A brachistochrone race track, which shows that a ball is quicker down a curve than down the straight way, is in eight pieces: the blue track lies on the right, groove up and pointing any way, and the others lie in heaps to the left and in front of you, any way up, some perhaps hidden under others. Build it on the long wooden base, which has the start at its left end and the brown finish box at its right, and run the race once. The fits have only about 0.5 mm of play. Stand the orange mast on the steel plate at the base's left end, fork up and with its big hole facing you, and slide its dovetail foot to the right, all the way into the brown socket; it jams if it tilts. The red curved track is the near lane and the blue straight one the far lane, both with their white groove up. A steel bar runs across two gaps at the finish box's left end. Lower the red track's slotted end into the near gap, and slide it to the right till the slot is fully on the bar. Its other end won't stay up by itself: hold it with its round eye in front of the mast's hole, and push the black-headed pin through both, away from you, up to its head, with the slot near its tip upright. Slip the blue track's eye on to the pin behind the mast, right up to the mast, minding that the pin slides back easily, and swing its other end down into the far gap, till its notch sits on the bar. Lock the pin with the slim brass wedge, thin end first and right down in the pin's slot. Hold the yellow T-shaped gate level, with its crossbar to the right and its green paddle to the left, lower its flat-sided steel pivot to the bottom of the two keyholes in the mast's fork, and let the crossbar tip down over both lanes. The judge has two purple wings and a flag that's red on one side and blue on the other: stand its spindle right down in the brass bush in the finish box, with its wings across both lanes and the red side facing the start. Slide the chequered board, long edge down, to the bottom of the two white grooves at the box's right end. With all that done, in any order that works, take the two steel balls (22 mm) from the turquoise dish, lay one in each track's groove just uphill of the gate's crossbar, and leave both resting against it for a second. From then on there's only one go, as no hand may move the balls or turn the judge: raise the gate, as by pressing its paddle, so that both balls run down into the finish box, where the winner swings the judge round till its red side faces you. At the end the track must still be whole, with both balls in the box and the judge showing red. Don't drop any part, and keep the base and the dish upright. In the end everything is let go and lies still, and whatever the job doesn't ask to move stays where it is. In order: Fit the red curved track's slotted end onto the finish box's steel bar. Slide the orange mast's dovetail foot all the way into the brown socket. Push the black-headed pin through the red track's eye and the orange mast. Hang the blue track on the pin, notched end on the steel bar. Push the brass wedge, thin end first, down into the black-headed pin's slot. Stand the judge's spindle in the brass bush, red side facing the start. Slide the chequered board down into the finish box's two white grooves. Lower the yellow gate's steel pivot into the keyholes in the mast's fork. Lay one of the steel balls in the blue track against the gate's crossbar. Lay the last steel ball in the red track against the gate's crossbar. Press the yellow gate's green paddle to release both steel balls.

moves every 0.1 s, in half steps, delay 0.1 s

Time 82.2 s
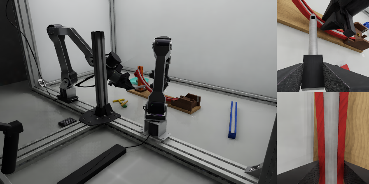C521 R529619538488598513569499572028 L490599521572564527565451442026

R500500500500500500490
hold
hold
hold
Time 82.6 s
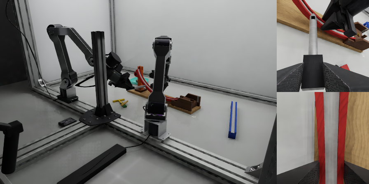C521 R529619538488598513569499573028 L490599521572564527565451442026

hold
R500500504
R496502509496502498490
R497502507
R499502502
R502500501498502504490
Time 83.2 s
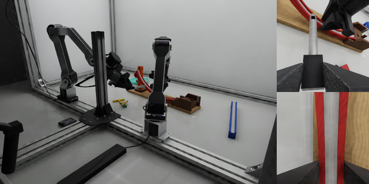C521 R529620538489599510569500572028 L490599521572564527565451442026

R502500501500502500490
R500498500503502497490
R505498498
R508494497
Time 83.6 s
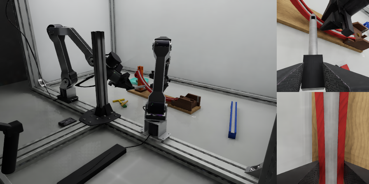C521 R529620539490599511570499571028 L490599521572564527565451442026

R509496493
R513496490500500500490
R517496490
R520498489
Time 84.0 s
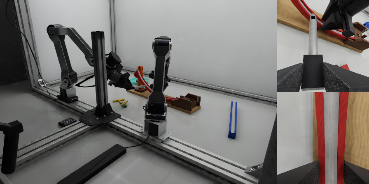C521 R529620539489599513569498572028 L490599521572564527565451442026

R523498486
R525500482
R500500500500500500490
hold
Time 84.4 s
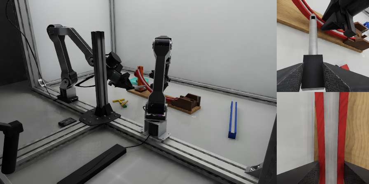C521 R529619538488598514569498573028 L490599521572564527565451442026

hold
hold
hold
L489496515507500503490
L479494530515500506490
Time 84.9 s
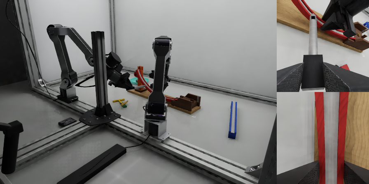C521 R529619538488598513569499573028 L489599521572564527565452441026

L466488544523500512490
L459486550528498516490
L454482552529498519490
L455482548527500518490
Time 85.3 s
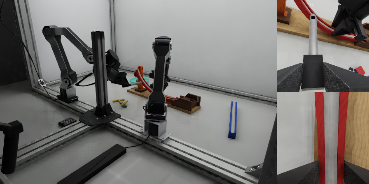C521 R529619538488598513569499573028 L482596530565566538568471433026

L470486535519500512490
L474490526516500509490
L474492526517500512490
L474492526515498511490
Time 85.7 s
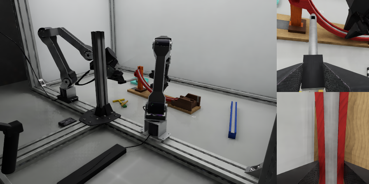C521 R529619538488598513569499573028 L476594536560565546569485430026

L478494521511498509490
L485494515508500506490
L488494512507500505490
L488496512507498505490
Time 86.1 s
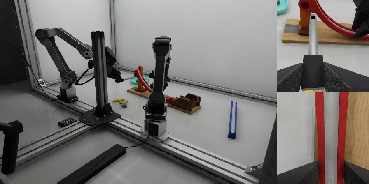C521 R529619538488598513569499573028 L473593538558566549570492429026

L486496513508498506490
L486496513508500506490
L486494513507500505490
L492496509506498502490
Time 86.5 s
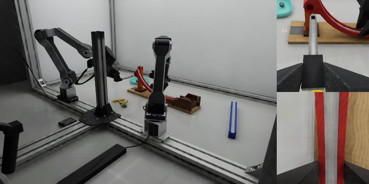C521 R529619538488598513569499573028 L471592540556565551570497428026

L495498507
L498502504
L497502503
hold
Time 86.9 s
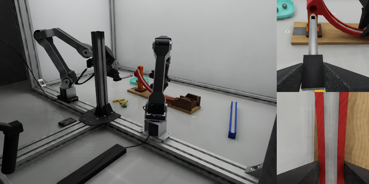C521 R529619538488598513569499573028 L470592541555565553570498429026

hold
hold
hold
hold
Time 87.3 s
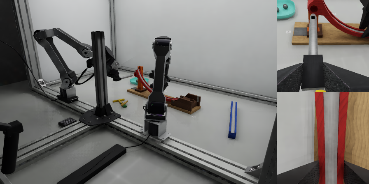C521 R529619538488598513569499573028 L470592541555565553571499429026

R502496501502502501490 L504498495
R504496502 L508496491500496500490
R504496502 L508496491
R503496503 L512496498
R504496502 L512496507
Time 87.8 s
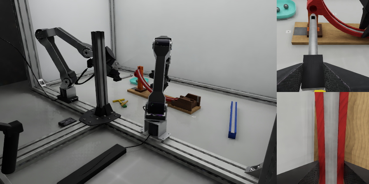C521 R529619538488598513569499573028 L471591540554565554571499430026

R504496502 L513498510
R503496503 L515498506
R504496502 L510498502
R502496501 L507500499
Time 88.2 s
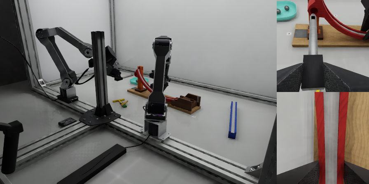C521 R529619538488598513569499572028 L472591542553564555572500431026

R502496501 L505498498
R504496502 L505498498
R502496501 L505500498
L505500498
L503500499
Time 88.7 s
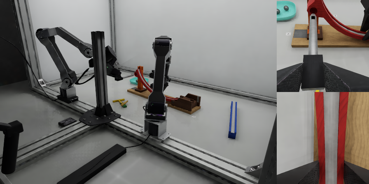C521 R529619538488598513569499572028 L473591542553565555572499430026

L503498499
hold
hold
hold
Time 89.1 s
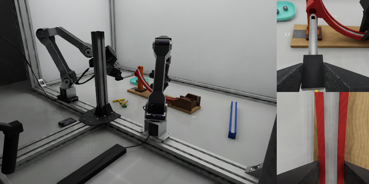C521 R529619538488598513569499572028 L473591542554565554572499430026

hold
L497502501
L497504503
L501502507
L507502509
L508500508
L505502504
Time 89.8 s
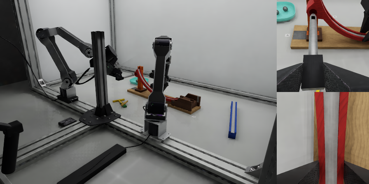C521 R529619539488598513569499572028 L474591543554565554572499430026

hold
hold
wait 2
L505500504
L508500508
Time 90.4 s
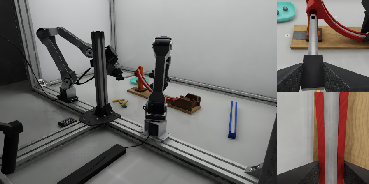C521 R529619539488598513569499572028 L474591544554565554572499430026

L506498507
L508498508
L509498508
L507500509
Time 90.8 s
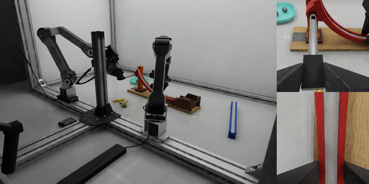C521 R529619539488598513569499572028 L476591545554565554572499430026

L509500510
L511500511
L509498508
L508498508
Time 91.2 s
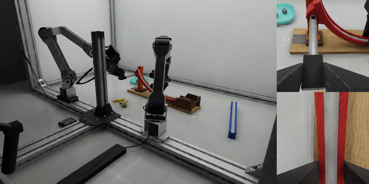C521 R529619539488598513569499572028 L477591547554565554572499430026

L509498510
L509500508
L509500508
L509500510
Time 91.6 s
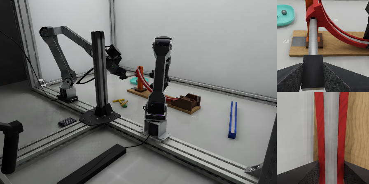C521 R529619539488598513569499572028 L479591549554565554572499430026

L507498509
L507498509
L509498510
L509498510
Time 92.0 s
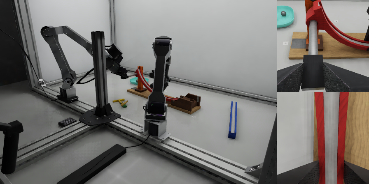C521 R529619539488598513569499572028 L481591551554565554571499430026

L509498510
L509498510
L511498511
L511498511
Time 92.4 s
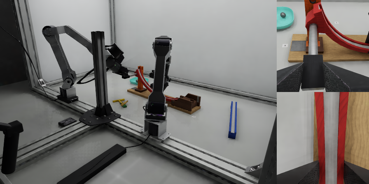C521 R529619539488598513569499572028 L482591552554565554571499430026

L511498511
L511498511
L500500500500500500490
L500500500
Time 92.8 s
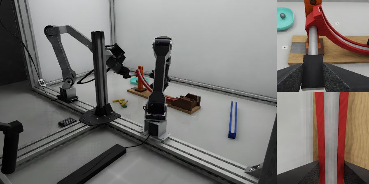C521 R529619539488598513570499572028 L484592554553565554572499430026

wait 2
R500498500500500500522 L502500501
R500498500500500500522 L505500504
R499498502501500503518 L508500506498498499490
R489502506 L510500507
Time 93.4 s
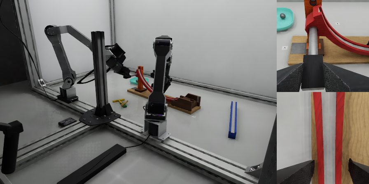C521 R531619538489599513571498571048 L484592554553565554572500430026

R487504505 L511500509
R490504504 L513500510
R492502503 L509500508
R494500504 L510500507
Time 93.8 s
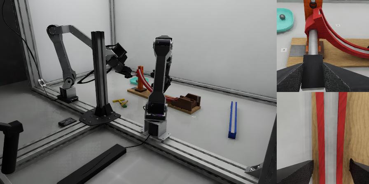C521 R530618538488598513570499571048 L486592556553565554572499431026

L511500509
L509500508
L509498508
L511498509
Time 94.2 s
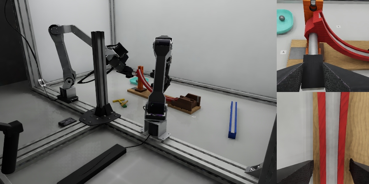C521 R530619538488598513570499571048 L488592558553566554572499431026

L511498509
L511500509
L511500509
L511498509
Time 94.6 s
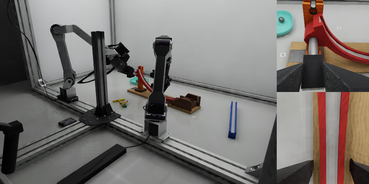C521 R530619538488598513570499571048 L490592560553566554572499431026

L511498509501502498490
L511500509
L512498507
L512498507
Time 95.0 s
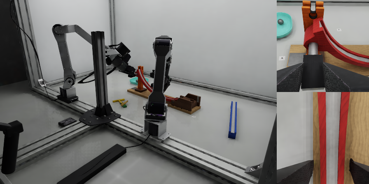C521 R530619538488598513570499571048 L491592561553565554572499430026

L513498510
L511498509
L511498509
L513498510
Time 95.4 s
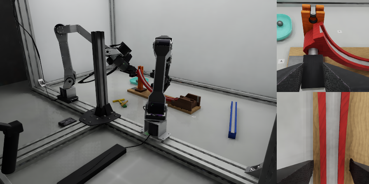C521 R530619538488598513570499571048 L493592563553565554572499430026

L512498507
L512498507
L511498509
L510498507
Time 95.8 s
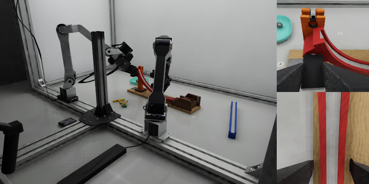C521 R530619538488598513570499571048 L494592565553565554572500430026

L500500500500500500490
hold
L498500499
L498498499
hold
R501488498
R503476497
R514460493500502500500
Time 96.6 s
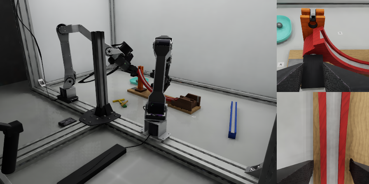C521 R530618537488599512570500571048 L494592565553566554572500430026

R523444492504506502500
R547446487507514505500
R568456483508522506500
R559474484505518504500
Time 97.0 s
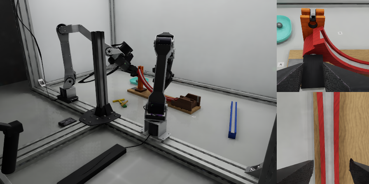C521 R536609537486598517574499567048 L494592565553566554572500430026

R560484482507518505500
R564490477508522508500
R575492473508526506500
R580490471510526507522
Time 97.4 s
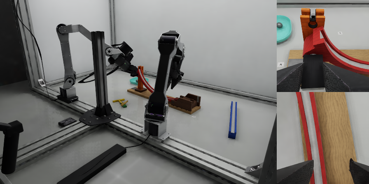C521 R547607533484596524582499557048 L494592565553566554572500430026

R576488469512526507522
R577490468510526507512
R575490462511528505500
R574490460511528505500
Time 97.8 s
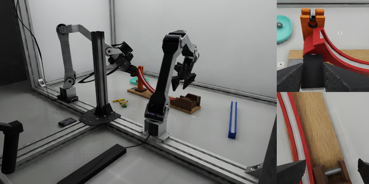C521 R560606529484593534590499544070 L494592565553566554572500430026

R573490457511526505500
R572490454511526505500
R571490452511528505500
R569490451511528505500
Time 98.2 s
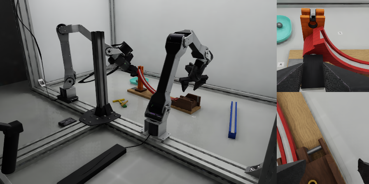C521 R572604521487589543596500529070 L494592565553566554572500430026

R567492446512526503500
R566494443513526501500
R565496441512526503500
R559498438512526503500
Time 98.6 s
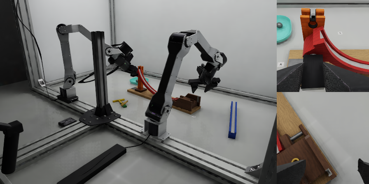C521 R584603512492585552599500514070 L494592565553566554572500430026

R558502436513528501500
R554504434513528501500
R551504431513526501500
R548504427513526501500
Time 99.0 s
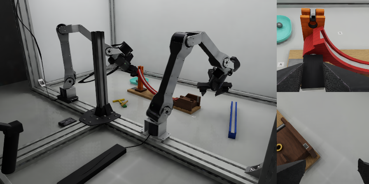C521 R594604501501580560600501498070 L494592565553566554572500430026

R547504425512526498500
R530502450506518501500
R526500450506518501500
R527498442512520498500
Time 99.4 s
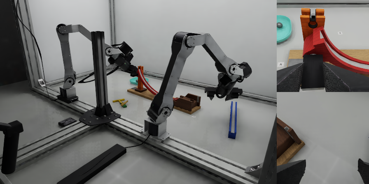C521 R600604492509576565599501486070 L494592565553566554572500430026

R535502424512526497500
R524502445507518499500
R518502449506516501500
R515498450510516498500
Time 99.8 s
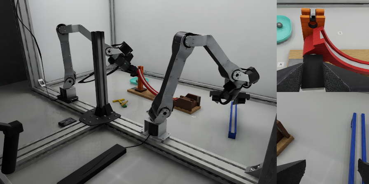C521 R605605482517571569597501475070 L494592565553566554572500430026

R517500444508518497500
R514500452507516499500
R510500465504512500500
R508500471503510499500
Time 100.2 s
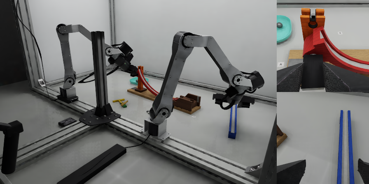C521 R607605473525567570594501466070 L494592565553566554572500430026

R505498474503508499500
R504498476504508500500
R505498478503508499500
R504500480503508499500
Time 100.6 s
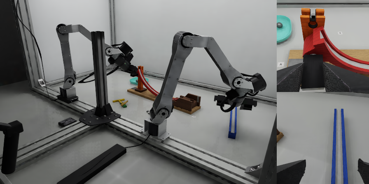C521 R608605470528566570593500463070 L494592565553566554572500430026

R504498480503506499500
R502498479502506501500
R504498486
R501500492
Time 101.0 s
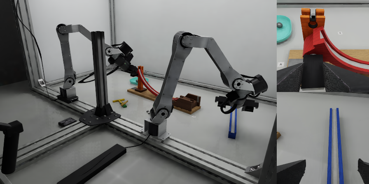C521 R609605467530565570592501460070 L494592565553566554572500430026

R500500496
R500500496
R500500496
R500500496
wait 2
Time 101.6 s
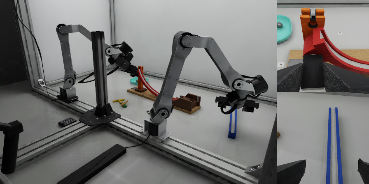C521 R609605467531565570591501459070 L494592565553566554572500430026

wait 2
R512512514500500500481
R521526528500500500481
R526544546499500502489
R526550550
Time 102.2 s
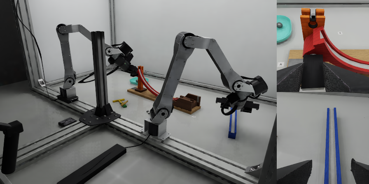C521 R612608470532564570591501458052 L494592565553566554572500430026

R519540543
R513536536
R513532531
R512528529
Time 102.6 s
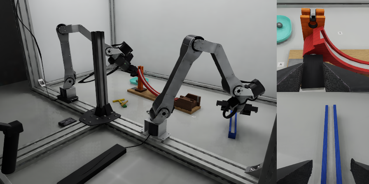C521 R615615477531564570591501459051 L494592565553566554572500430026

R509524524
R506516516
R505514513
R507512514
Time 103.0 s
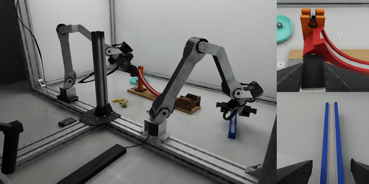C521 R616618480530565570591502459051 L494592565553566554572500430026

R506512516
R506512516
R504510510
R504510510
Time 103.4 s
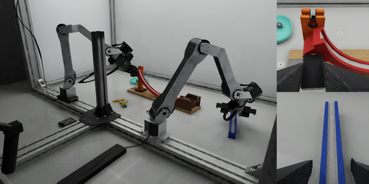C521 R617619482530565570591502459051 L494592565553565554572500430026

R506510511
R505508509
R502506505
R503502503
